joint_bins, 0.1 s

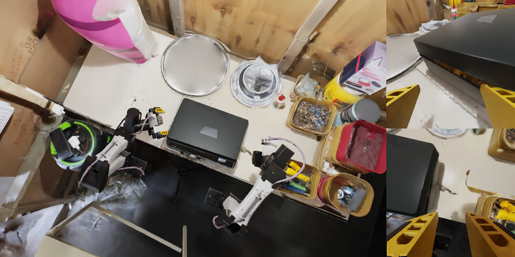R joints -17 74 81 -79 -11 -30, 257 -325 241, 36 10 -93, 26 -97 0, 41. L joints -1 63 15 12 48 27, 259 156 108, 54 -74 -39, -81 -59 0, 94. Camera 57 -75 1419, 17 7 -98, 37 -93 0

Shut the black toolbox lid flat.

128 128 128 128 128 128 108 132 126 127 126 131 131 254
